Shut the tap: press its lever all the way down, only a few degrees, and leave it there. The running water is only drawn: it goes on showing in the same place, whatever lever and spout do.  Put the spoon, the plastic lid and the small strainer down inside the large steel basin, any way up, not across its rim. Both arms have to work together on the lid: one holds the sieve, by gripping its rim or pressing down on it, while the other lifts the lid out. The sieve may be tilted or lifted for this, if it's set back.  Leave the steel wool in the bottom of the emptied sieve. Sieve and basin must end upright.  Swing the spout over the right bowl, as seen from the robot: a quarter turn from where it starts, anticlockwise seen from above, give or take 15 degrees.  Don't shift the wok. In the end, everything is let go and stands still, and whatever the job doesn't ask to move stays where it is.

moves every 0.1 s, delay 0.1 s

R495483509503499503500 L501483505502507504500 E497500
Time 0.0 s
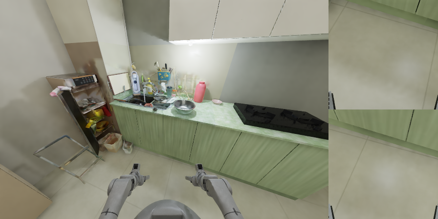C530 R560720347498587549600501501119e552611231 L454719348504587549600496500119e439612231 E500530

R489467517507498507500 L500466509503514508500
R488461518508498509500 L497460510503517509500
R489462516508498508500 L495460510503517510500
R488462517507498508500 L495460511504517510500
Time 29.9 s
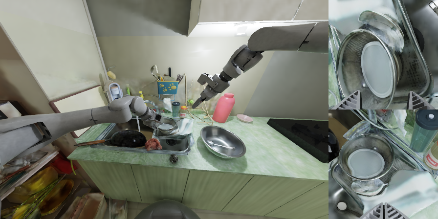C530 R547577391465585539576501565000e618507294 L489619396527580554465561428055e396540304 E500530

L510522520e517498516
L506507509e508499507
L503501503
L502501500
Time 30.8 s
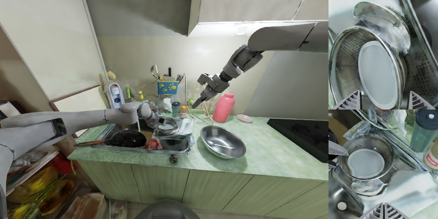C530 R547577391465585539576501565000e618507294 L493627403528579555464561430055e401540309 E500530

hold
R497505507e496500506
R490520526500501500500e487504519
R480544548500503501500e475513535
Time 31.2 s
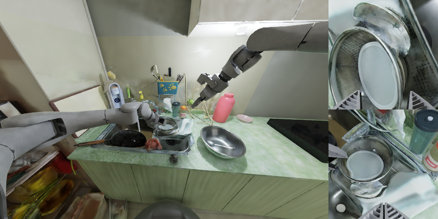C530 R546578394465585540576500565000e616508296 L493627403528579554464561430055e402540310 E500530

R468568562501504501500e463526547
R457588565501504501500e453541552
R445601558502502501500e446554549
R436603544503501502500e444562540
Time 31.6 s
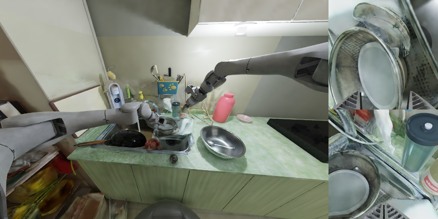C530 R533603420466582546580499560000e602518312 L493627403528579554464561430055e402540310 E500530

R434595527503500503500e447562527
R443577513502500504500e456554515
R462551503e471536507
R483525497e487517502
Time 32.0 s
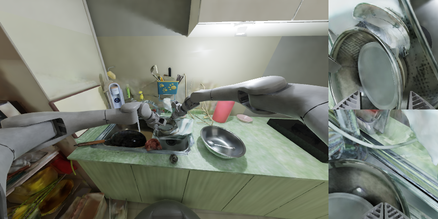C530 R511635433464578550581500559000e584539323 L493627403528579554464561430055e402540310 E500530

R494508497
R498503499
R499502499
R499502499
R499502499
R499502499
hold
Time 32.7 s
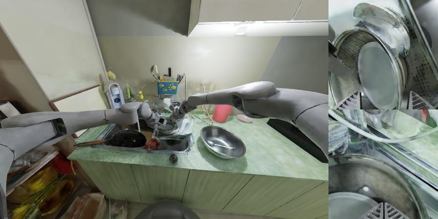C530 R508639432463578550581500559000e581542323 L493627403528579554464561430055e402540310 E500530

hold
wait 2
R501503501 L501502502
R501505502 L502504504
R500505502 L502505504501500501500
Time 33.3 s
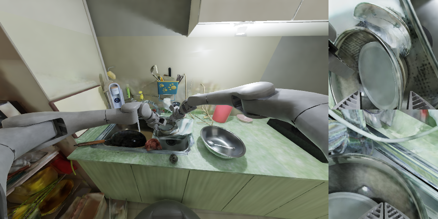C530 R509639432464578550581500559000e580543323 L493627403528579555464561430055e402540310 E500530

R500505502 L502506503
R500505501 L501504505
R500505501 L500503505
R500504501 L500503505
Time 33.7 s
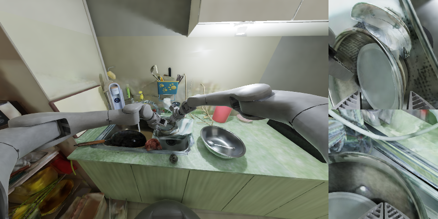C530 R509641433463578550581500559000e579544323 L494629404527579554463561430055e403541311 E500530

R500504501 L500503504
R500504501 L500502504
R501504501 L501502503
R501503501 L501502503
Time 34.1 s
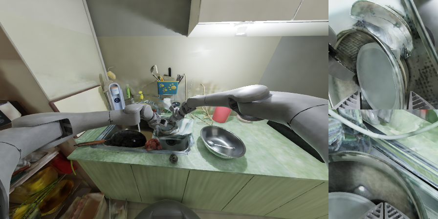C530 R509642434463578550581500559000e578545323 L495630405527579555463561430055e404541312 E500530

R500503501 L500502503
R500503500 L500501504
R500503500 L500501503
R501503501 L500501503
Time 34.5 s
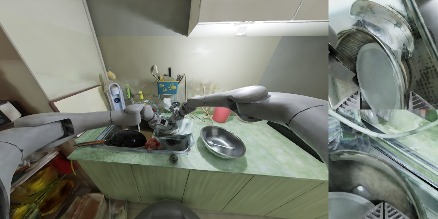C530 R509643434463578550581500559000e578546323 L495631406527579555463561430055e405542312 E500530

R501503501 L500502503
R500503500 L500502503
R500503500 L500502503
R501503501 L500501503
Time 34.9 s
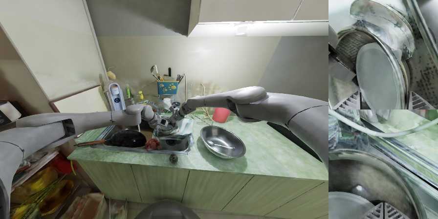C530 R509643434463578550581501559000e577546323 L495632406527579555463561430055e406542312 E500530

R501503501 L500501503
R501503500 L500501503
R500502500 L500501503
L499500502
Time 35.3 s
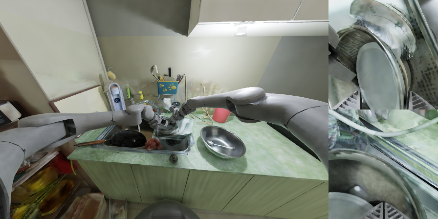C530 R509644435463578550581501559000e577547323 L496633407527579555463561430055e406542313 E500530

R501502500
R501502499
hold
hold
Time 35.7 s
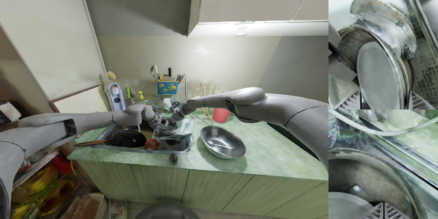C530 R509644435463578550581500559000e576547323 L496632407527579555463561430055e406542313 E500530

R500501501
R499503501
R498504500500499500500
R498503498500498500500
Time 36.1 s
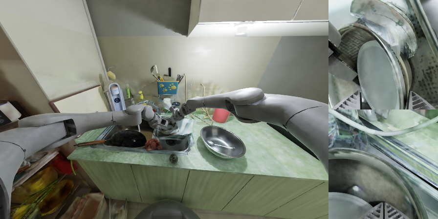C530 R509645435463578550581500559000e576547323 L495632407527579555463561430055e406542313 E500530

R498502498500498500500
R497501498500498500500
R497503498499497500500
R497503497
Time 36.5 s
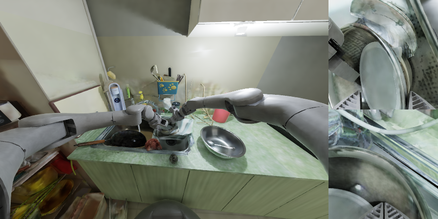C530 R508645434462578549579500561000e576548323 L495632407527579555463561430055e406542313 E500530

R498503496500498500500
R498503495500497499500
R499503495499497499500
R499503494498497499500
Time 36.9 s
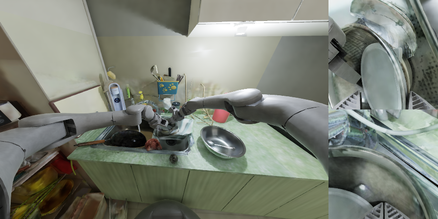C530 R507645434460578548577500564000e576548323 L495632407527579555463561430055e406542313 E500530

R499503493499497499500
R499503493499497499500
R499503493499497499500
R499503493498497499500
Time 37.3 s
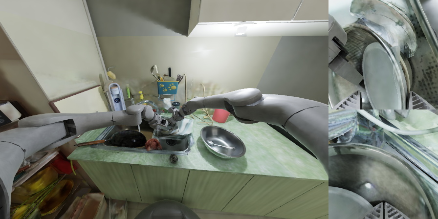C530 R506645433458578546574500567000e576548323 L495632407527579555463561430055e406542313 E500530

R498503492498497499500
R499503492499497499500
R498503492499496499500
R498503492498496500500
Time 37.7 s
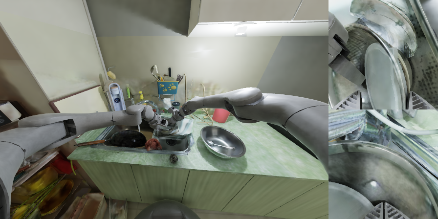C530 R505645431457579544571499570000e576547323 L495632407527579555463561430055e406542313 E500530

R498503492498496500500
R498503492499496499500
R498503492499496499500
R498502492498496499500
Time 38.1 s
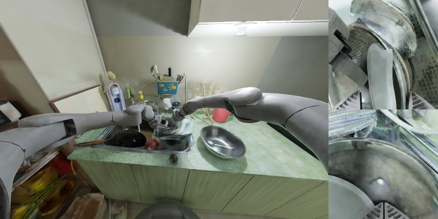C530 R504645429455579541567500574000e576547323 L495632407527579555463561430055e406542313 E500530

R498502492498497499500
R500502495
R500502494499498499500
R499502493499497499500
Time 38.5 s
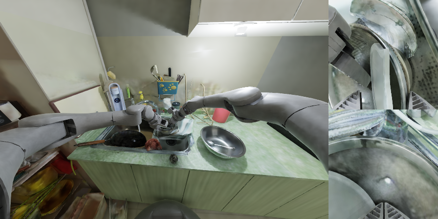C530 R503645427454580539565500576000e576546324 L495632407527579555463561430055e406542313 E500530

R499502494499497499500
R499501495
R499501495499498499500
R499501495499497499500
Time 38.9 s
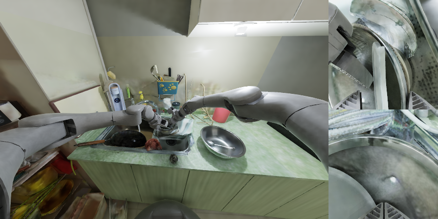C530 R502645426453580537562500578000e576546324 L495632407527579555463561430055e406542313 E500530

R500501496
R500501496
R499501496499498500500
R499501496
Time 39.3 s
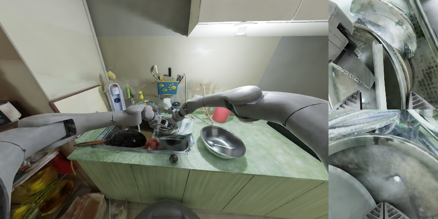C530 R502645425453581536560500580000e576545324 L495632407527579555463561430055e406542313 E500530

R499501496499498500500
R499501497
R499501497500498499500
R499501497
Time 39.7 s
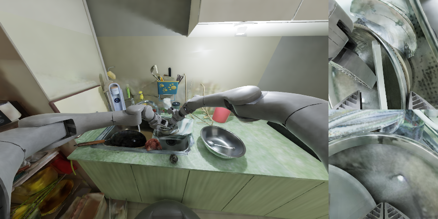C530 R502645424452581534558500581000e576545324 L495633407527579555463561430055e406542313 E500530

R498501496499498500500
R498501496
R499501497500498499500
R500501498
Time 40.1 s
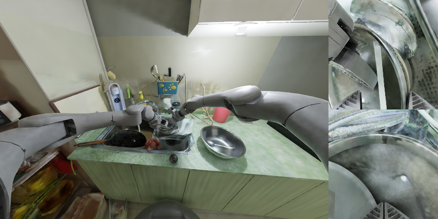C530 R501645423451581533556500583000e575545324 L495633407527579555463561430055e406542313 E500530

R500501498
R500501498
R500501498
R500500500
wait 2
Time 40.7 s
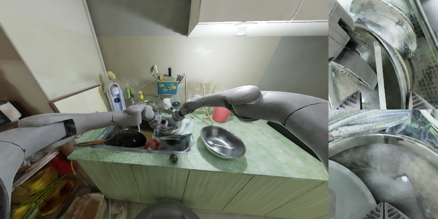C530 R501645423451581533555500583000e575545324 L495633407527579555463561430055e406542313 E500530

hold
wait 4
L498494495
L495487490
L494485493
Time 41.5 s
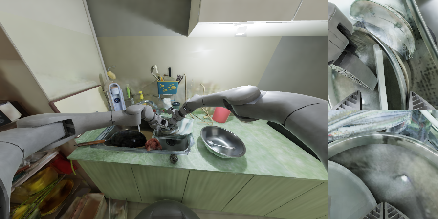C530 R501645423451581532555500583000e575545324 L495631406527579555463561430055e405542312 E500530

L496485499
L498491500500499500495
L499496500499499500495
L499499500499499500490
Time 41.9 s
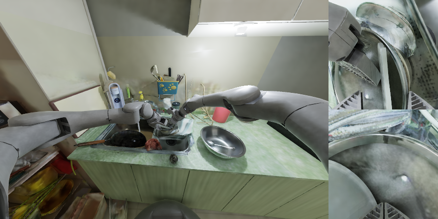C530 R501645423452581533555500583000e575545324 L494627404527579555462561430051e404540311 E500530

L500499501500499500490
L500499501500499499490
L500498501500500499490
L501497502501500500490
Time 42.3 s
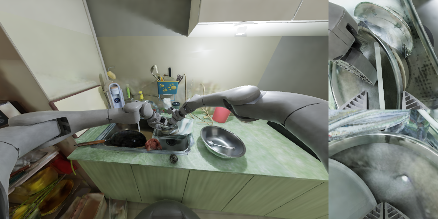C530 R502645423452581533556500583000e575545324 L494628404526580554463560429036e404540311 E500530

L501497503501500500490
L501496503501500500490
L502495504501500499490
L501495504501500499495
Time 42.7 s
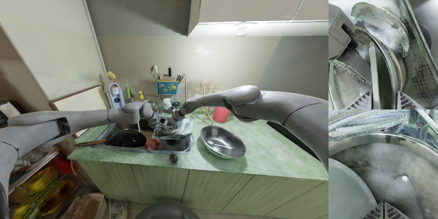C530 R502645423452581533556500583000e575545324 L494628403526580554463560429027e403540311 E500530

L502495504501500499495
L502495504501500499495
L502495504501500499505
L502495504
L502495504
L502495504
L502495504
L502495504
L502495504
L502495504501499500526
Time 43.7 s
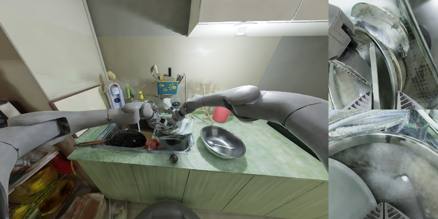C530 R502645423452581533556500583000e575545324 L494628403526580554463560429026e403540311 E500530

L502495504501499500526
L501497503501500499515
hold
L498503499
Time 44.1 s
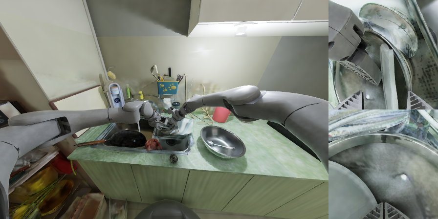C530 R502645423452581533556500583000e575545324 L494626405527579555463561430050e404539311 E500530

L499502499
hold
L499500498
L498499496
L499499497
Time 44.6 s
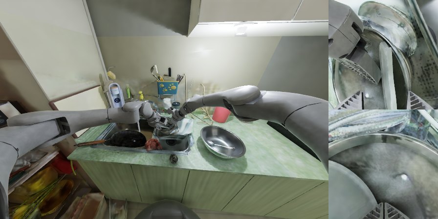C530 R502645423452581533556500583000e575545324 L494626405527579555463561430050e403539311 E500530

hold
hold
hold
L500499499500500500495
L500499499500500500495
